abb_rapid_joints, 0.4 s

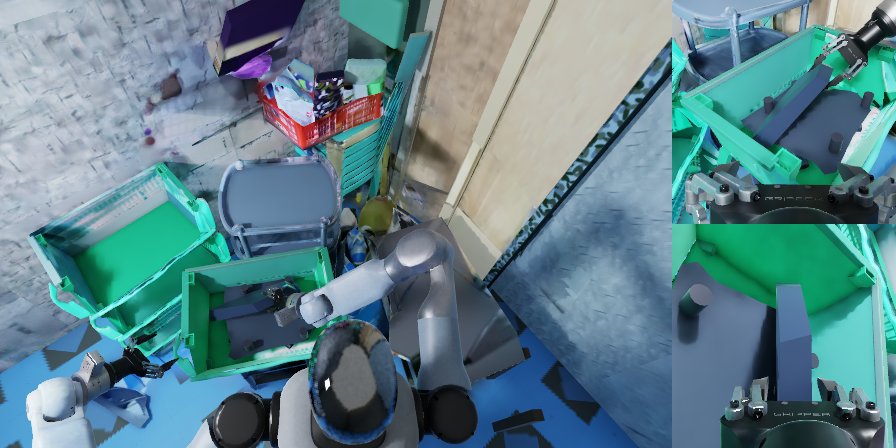R joints -136 -89 83 107 63 -26 18, 401 240 203, 37 61 -70, 72 29 63, 54. L joints 140 -45 -107 -103 -45 7 74, 230 495 302, 57 -51 -64, -67 -75 0, 103. Camera -104 39 1430, 55 -3 -83, -3 -100 2
T_ROB_R: MoveAbsJ [-135.8,-88.6,83.4,106.6,63.0,-26.5,18.2], vmax, fine, tool0;
T_ROB_R: g_MoveTo 53.9;
T_ROB_L: MoveAbsJ [139.6,-45.2,-107.5,-102.5,-44.5,7.1,73.7], vmax, fine, tool0;
T_ROB_L: g_MoveTo 103.4;

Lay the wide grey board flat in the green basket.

T_ROB_R: MoveAbsJ [-136.5,-87.8,82.5,109.0,63.1,-27.0,20.5], vmax, fine, tool0;
T_ROB_R: g_MoveTo 86.8;
